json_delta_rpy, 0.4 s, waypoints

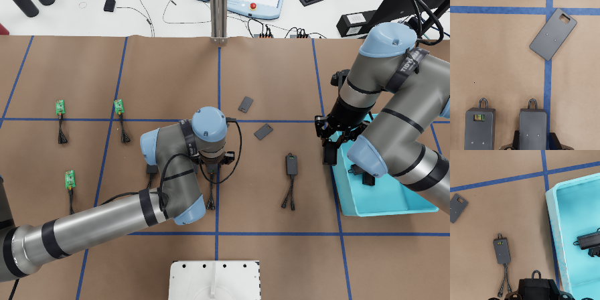R 440 -330 175, -26 -3 -96, -18 -98 8, 35. L 426 8 20, 0 0 -100, -1 -100 0, 42. Camera 193 -21 796, 34 -1 -94, -1 -100 1

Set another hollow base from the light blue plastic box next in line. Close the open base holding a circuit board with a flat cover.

{"right": {"position": {"x": -0.1, "y": 0.5, "z": 0.3}, "rotation": {"roll": 0.0, "pitch": 0.0, "yaw": -0.1}, "grip": 0.00}, "left": {"position": {"x": -19.9, "y": 1.8, "z": 23.9}, "grip": 0.49}}
